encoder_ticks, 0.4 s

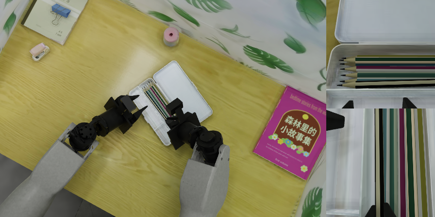R joints 4 3 12 98 47 -43 75, 463 38 22, 12 63 -77, 85 -47 -25, 6. L joints -19 17 -9 -109 3 26 19, 478 141 35, 74 -43 -52, -50 -86 0, 39. Camera 395 25 1092, 9 4 -99, 41 -91 0
2088,2080,2188,3159,2586,1555,2906,6,1830,2239,1940,813,2077,2345,2263,39

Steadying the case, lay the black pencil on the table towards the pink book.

2078,2071,2197,3183,2599,1522,2935,3,1830,2239,1940,813,2077,2345,2263,40
